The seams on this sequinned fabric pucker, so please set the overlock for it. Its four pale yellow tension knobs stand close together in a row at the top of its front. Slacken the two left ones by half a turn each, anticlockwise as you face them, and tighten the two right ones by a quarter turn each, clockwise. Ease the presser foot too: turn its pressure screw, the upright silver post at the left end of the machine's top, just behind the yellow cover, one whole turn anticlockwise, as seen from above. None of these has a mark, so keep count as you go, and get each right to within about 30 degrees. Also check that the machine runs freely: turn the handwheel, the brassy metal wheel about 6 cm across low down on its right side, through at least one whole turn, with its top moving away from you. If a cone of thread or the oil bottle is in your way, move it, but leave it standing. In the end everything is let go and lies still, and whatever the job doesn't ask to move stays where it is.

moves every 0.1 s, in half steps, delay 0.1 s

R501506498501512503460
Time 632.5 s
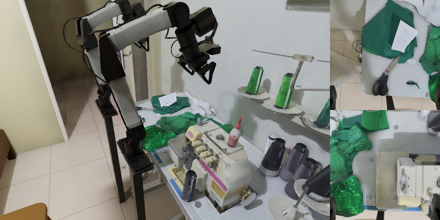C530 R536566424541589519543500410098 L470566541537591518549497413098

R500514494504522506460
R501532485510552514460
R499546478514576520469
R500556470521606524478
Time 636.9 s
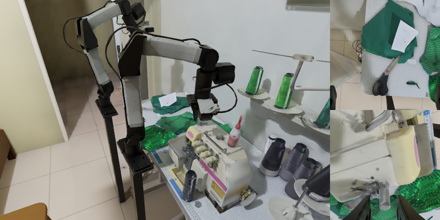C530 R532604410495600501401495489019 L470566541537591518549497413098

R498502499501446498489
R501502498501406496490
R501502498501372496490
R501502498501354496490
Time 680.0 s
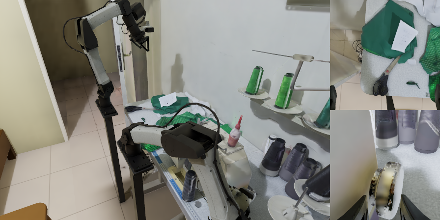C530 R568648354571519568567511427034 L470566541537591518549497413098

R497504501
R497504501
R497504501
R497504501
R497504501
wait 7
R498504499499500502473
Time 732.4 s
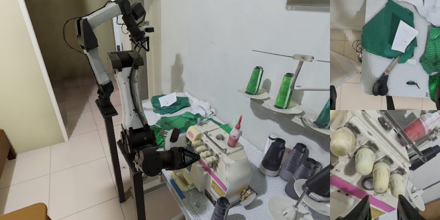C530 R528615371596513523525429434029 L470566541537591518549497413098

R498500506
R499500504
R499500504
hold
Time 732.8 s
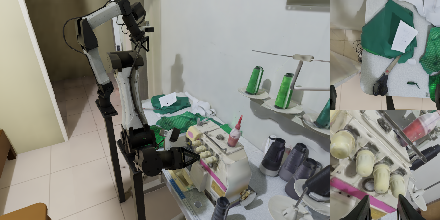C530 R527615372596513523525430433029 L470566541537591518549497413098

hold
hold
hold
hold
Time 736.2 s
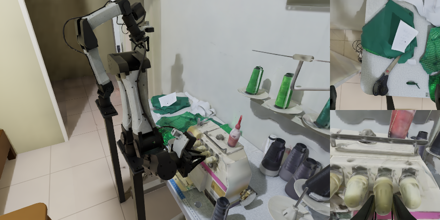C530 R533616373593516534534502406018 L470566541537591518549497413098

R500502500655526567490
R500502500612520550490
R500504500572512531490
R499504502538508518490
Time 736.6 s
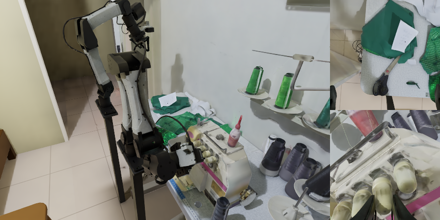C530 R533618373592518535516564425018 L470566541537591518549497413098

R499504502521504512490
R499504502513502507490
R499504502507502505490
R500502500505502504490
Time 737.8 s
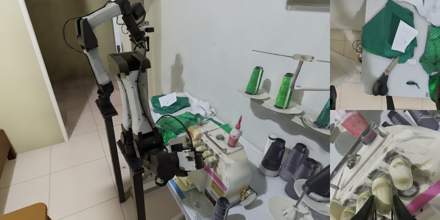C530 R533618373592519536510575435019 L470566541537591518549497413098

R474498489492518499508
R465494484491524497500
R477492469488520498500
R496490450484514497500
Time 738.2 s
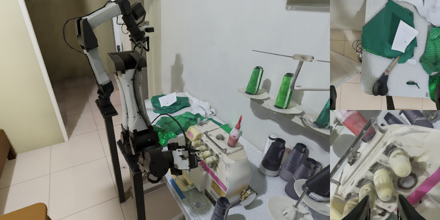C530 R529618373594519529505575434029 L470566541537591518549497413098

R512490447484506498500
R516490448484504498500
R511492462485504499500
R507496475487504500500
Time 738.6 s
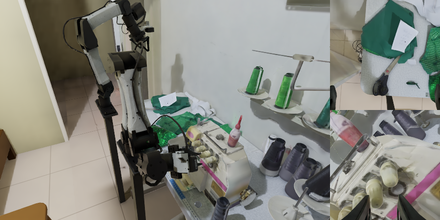C530 R530617368595519526504574432029 L470566541537591518549497413098

R502498484489504500500
R502498484490504499500
R502498484490504499500
R502498484490504499500
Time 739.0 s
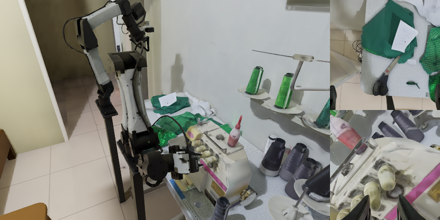C530 R530617367595519526504573432029 L470566541537591518549497413098

R502500488492502499500
R501498490494502500500
R501498490494502500500
R500498494
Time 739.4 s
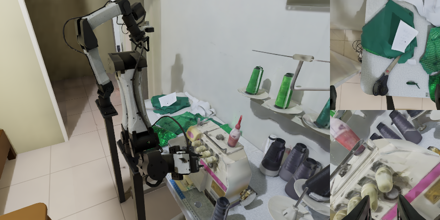C530 R531617366595520524503571430029 L470566541537591518549497413098

R499498496
hold
hold
hold
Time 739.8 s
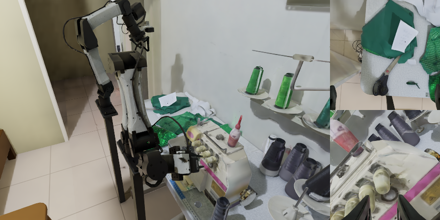C530 R531616365595520523503570428029 L470566541537591518549497413098

hold
hold
R505500504502496501500
R511500504502492501500
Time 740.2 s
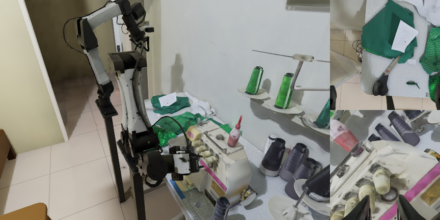C530 R531616365595520523503570428029 L470566541537591518549497413098

R516500508502490501500
R519504511506488502500
R519508519508486503500
R519508517506486502500
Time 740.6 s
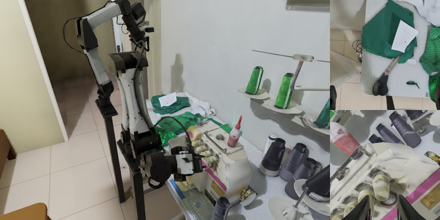C530 R533616364594521526505569428029 L470566541537591518549497413098

R514508513506490502500
R514508515504490499500
R514508515506490500500
R512504513504492499500
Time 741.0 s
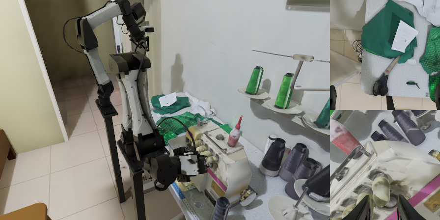C530 R535617365593521530507570429029 L470566541537591518549497413098

R509500510503494499500
R506498508
R506500508
R505500510
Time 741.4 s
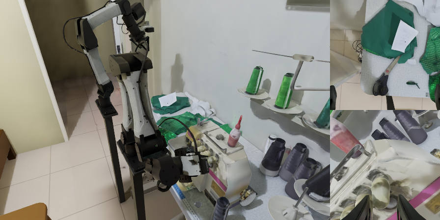C530 R536617365593521531508570430029 L470566541537591518549497413098

R505500510
R501502509
R500502506
R498502506
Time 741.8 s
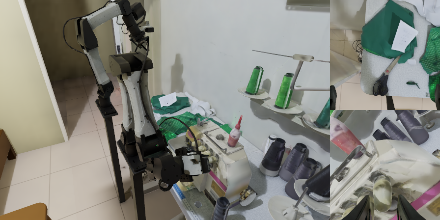C530 R536617366592521532509570430029 L470566541537591518549497413098

R499500504
R499500504
R499500504
R499500504
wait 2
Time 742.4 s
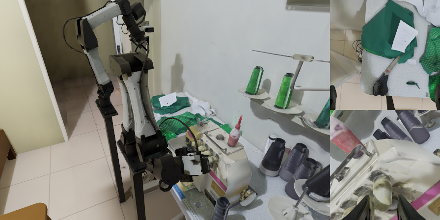C530 R536617366592520533509571430029 L470566541537591518549497413098

hold
R499502502505500504479
R499502502511500506479
R500500500550508522489
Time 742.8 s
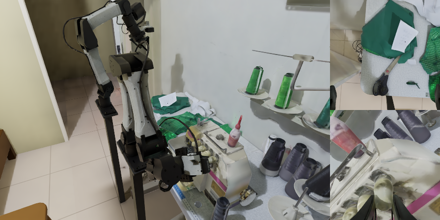C530 R536617366592520533509572431018 L470566541537591518549497413098

R500500500589516537491
R500500500623522549491
R500500500639524557491
R500500500646526560490
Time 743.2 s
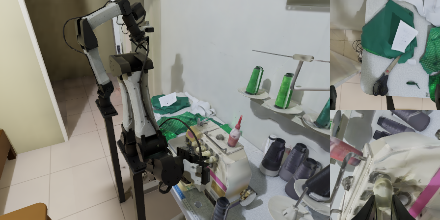C530 R536618367591521535493592462017 L470566541537591518549497413098

R501500503650526561490
R501500503654528562490
R501500503654528562490
R501498503611520545490
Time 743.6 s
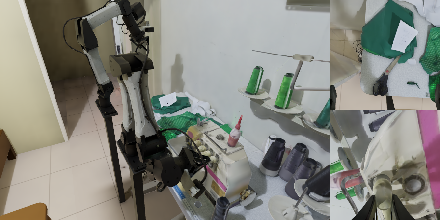C530 R535619368590521538466589531017 L470566541537591518549497413098

R501498503569512528490
R501498503535506514490
R501498503518502508490
R501498503509500503490
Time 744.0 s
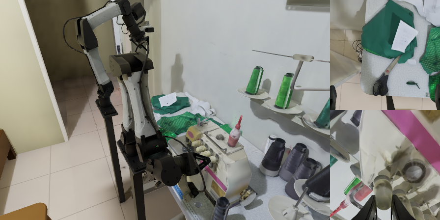C530 R535619369590520539458566562017 L470566541537591518549497413098

R501498503506500502490
hold
hold
hold
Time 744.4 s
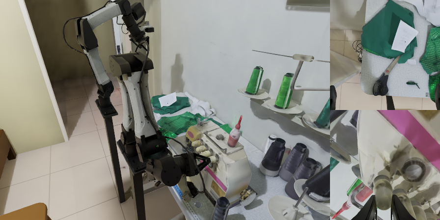C530 R535619369590520539458563565017 L470566541537591518549497413098

hold
R494496498496502499514
R487496495496506499512
R473494493494514498510
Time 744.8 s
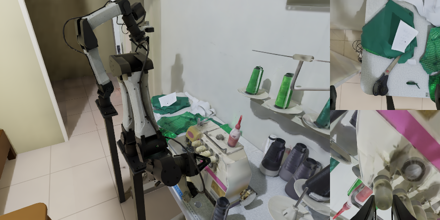C530 R535619369590520539457562566023 L470566541537591518549497413098

R460490488492520497500
R453490507491518495500
R457490521489514494500
R460494541487508493500
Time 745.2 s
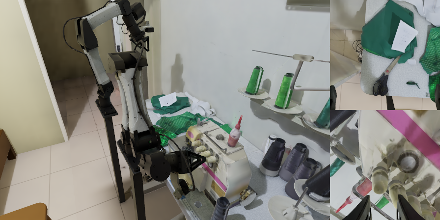C530 R530618370593520532463563568028 L470566541537591518549497413098

R463496551487506495500
R470498543487504495500
R476500532489504496500
R485502514492504497500
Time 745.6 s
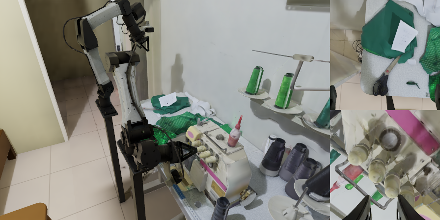C530 R525616379593519530465566566028 L470566541537591518549497413098

R490502503494504498500
R496502494494504498500
R496502492492504497500
R496500492492504499500
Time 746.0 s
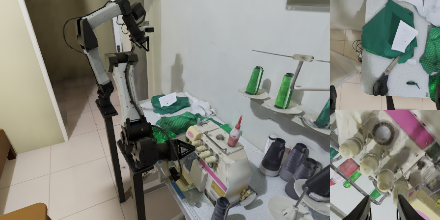C530 R524617381593519530465566566028 L470566541537591518549497413098

R497500490492504499500
R497498490492504499500
R498500493494502498500
R499500496
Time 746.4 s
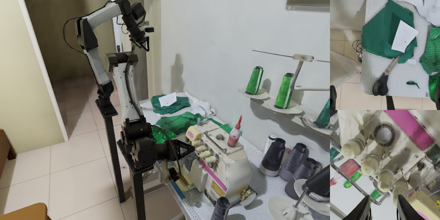C530 R523617380594519529466568566028 L470566541537591518549497413098

hold
hold
hold
R506502500500496500500
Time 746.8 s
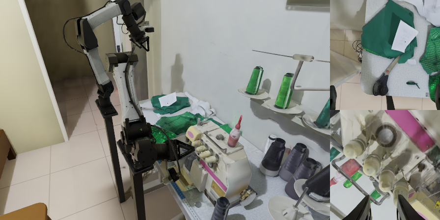C530 R523617380594519528467569565028 L470566541537591518549497413098

R512502502501492503500
R520502505503488503500
R523498506503486503500
R524496504501486503500
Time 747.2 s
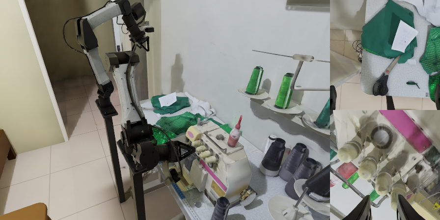C530 R524618381593519532464566565028 L470566541537591518549497413098

R523498502503488503500
R520498498501490503500
R520498498503490503500
R521498501503490503500
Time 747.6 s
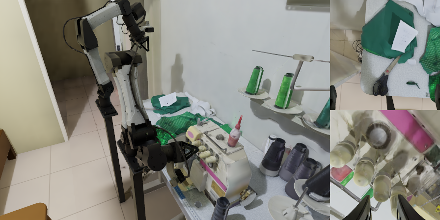C530 R527618381590519538459565564028 L470566541537591518549497413098

R516498502501492503500
R512498502501494503500
R507498498
R507498498
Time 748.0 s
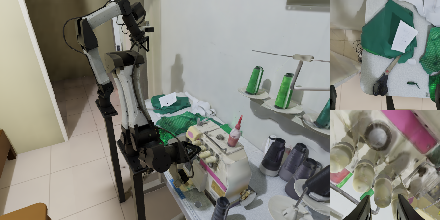C530 R529618381589519541457564563028 L470566541537591518549497413098

R506500502
R506500502
hold
hold
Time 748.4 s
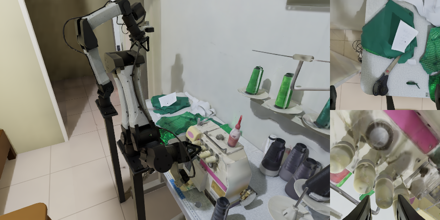C530 R529618382588519542456565562028 L470566541537591518549497413098

hold
hold
hold
hold
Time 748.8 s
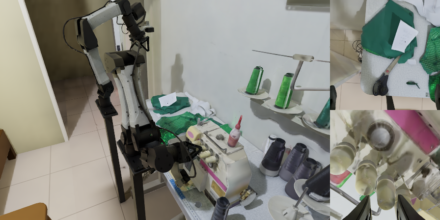C530 R529618381588520543456564563028 L470566541537591518549497413098

hold
hold
R499500502494500498479
R499502502491500497479
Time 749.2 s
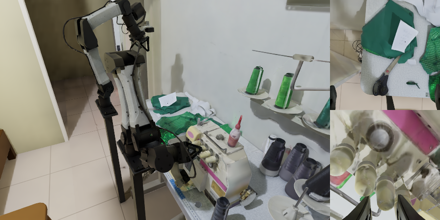C530 R529618381588520542455563563023 L470566541537591518549497413098

R499500502450492478489
R500498500408484459491
R500498500375478446491
R500498500357474437491
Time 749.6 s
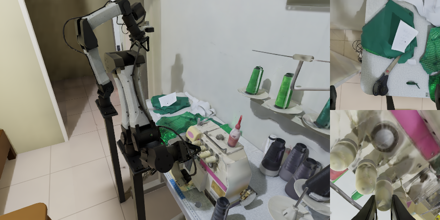C530 R529618381588521542459577548017 L470566541537591518549497413098

R500500500349472435490
R500500500343472433490
R500500500343472433490
R500500500343472433490
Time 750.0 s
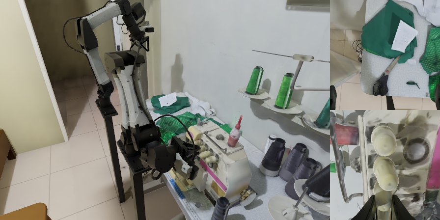C530 R530618380590522539483597484017 L470566541537591518549497413098

R500500500342472432490
R500500500342472432490
R500502500340472431490
R500502500340472431490
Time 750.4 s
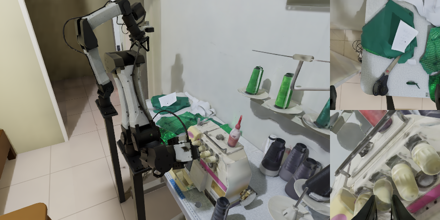C530 R530617379591520536516564425017 L470566541537591518549497413098

R501502498340472431490
R501502498340472431490
R501502498342472432490
R503502499342472432490
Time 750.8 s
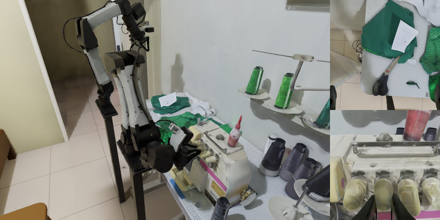C530 R531615380592517536537492408017 L470566541537591518549497413098

R503502499382480450490
R503502499424488469490
R503502497455494482490
R503502497472498490490
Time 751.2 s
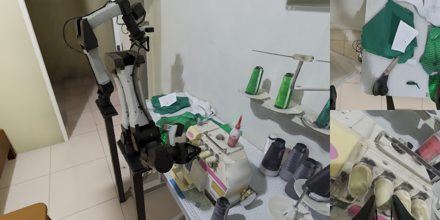C530 R530614381592514536538442428017 L470566541537591518549497413098

R503500497479498493490
R503500497485500495490
R503500497487500495490
R503502497487500495490
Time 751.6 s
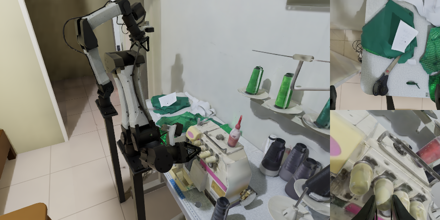C530 R530614381592514537537437431017 L470566541537591518549497413098

R503500497489500496490
R503500497489500496490
R503500497488500498490
R503502497488500498490
R503500497488500498490
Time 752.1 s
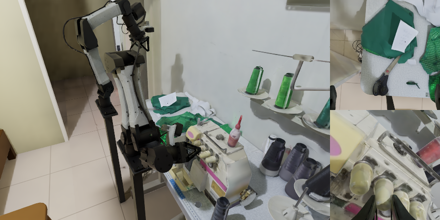C530 R530614381592514537537437432017 L470566541537591518549497413098

R498500495489504496514
R492500493487508495512
R481496489485516495510
R466496488487522495500
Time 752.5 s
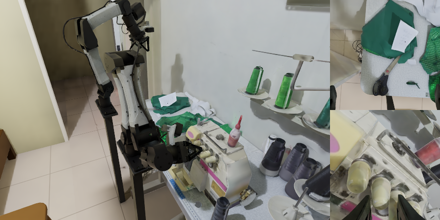C530 R530614380593514535535432435028 L470566541537591518549497413098

R455494482497530497500
R451494483504534499500
R450492487520536505500
R450490487532538507500
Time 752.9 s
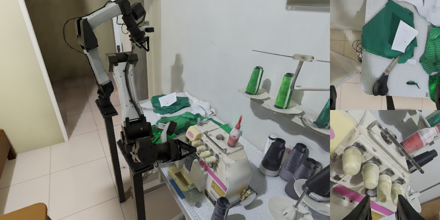C530 R524611376598513518522426436028 L470566541537591518549497413098

R458494494538530507500
R468500500538524507500
R483500507530512504500
R491500507521506501500
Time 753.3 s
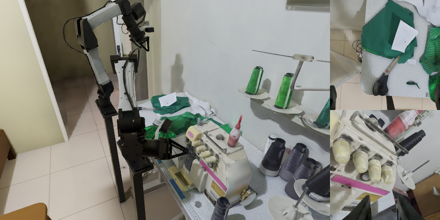C530 R518609373599515503512434426028 L470566541537591518549497413098

R494498504513502500500
R495498502509502499500
R496496501506502500500
R497498501
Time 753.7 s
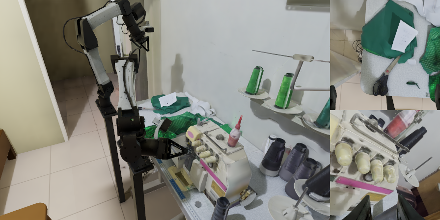C530 R518609373599516503512438423028 L470566541537591518549497413098

R497496501
hold
hold
hold
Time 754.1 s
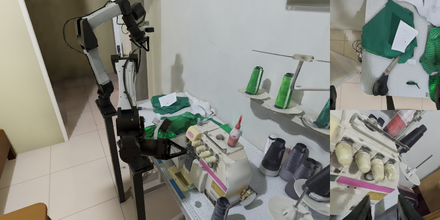C530 R517609373599516502512440421028 L470566541537591518549497413098

hold
hold
hold
hold
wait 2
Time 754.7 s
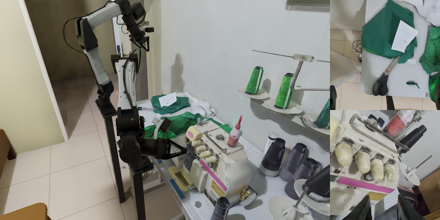C530 R517609373599516502512439421028 L470566541537591518549497413098

hold
hold
hold
hold
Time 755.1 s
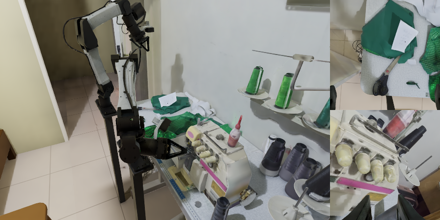C530 R517609373599516502512439421028 L470566541537591518549497413098

hold
hold
hold
hold
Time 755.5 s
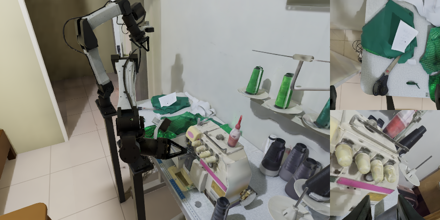C530 R517609373599516502512439421028 L470566541537591518549497413098

done
